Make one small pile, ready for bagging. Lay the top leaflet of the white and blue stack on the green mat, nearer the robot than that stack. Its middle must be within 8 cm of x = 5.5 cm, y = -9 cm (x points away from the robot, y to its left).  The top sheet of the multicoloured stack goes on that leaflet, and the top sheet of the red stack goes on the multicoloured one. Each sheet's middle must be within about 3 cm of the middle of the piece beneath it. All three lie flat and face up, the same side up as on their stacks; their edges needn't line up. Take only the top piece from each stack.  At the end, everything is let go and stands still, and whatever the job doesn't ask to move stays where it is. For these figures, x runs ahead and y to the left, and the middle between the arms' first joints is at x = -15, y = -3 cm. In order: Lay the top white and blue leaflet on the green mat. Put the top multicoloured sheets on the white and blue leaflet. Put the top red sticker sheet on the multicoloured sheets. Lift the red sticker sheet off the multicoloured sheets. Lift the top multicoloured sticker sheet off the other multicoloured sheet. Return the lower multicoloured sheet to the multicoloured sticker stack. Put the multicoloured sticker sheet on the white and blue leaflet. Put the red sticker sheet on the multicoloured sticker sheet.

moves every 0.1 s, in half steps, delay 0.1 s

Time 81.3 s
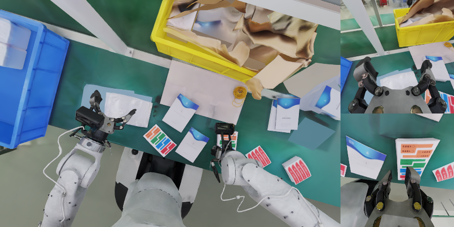C596 R550684195501600500600499498036e610601151 L456644249541529586590501457121e400619121

R431484505501474504500
R433496504500466500500
R432498508500462500500
R430502509500466500500e464492573
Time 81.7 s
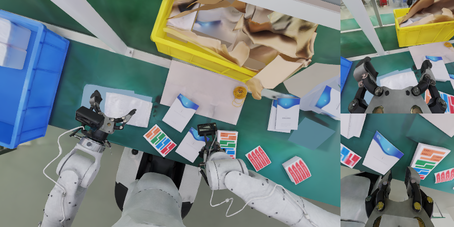C596 R537680196500600501598500519036e604606159 L456644249541529586590501457121e400619121

R430502509500470500500e458488574
R441502510502474500500
R439502511502472500500
R432504508500468500500
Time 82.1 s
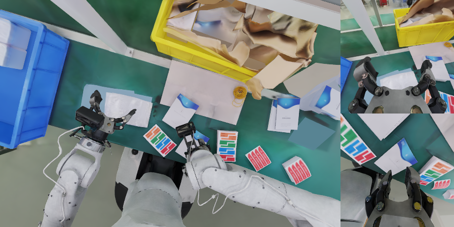C596 R523680198500600501592500539036e596606172 L456644249541529586590501457121e400619121

R444502508500476500500e456480556
R458504506500474500500e463470552
R464504513503464497500
R450514514502474500500
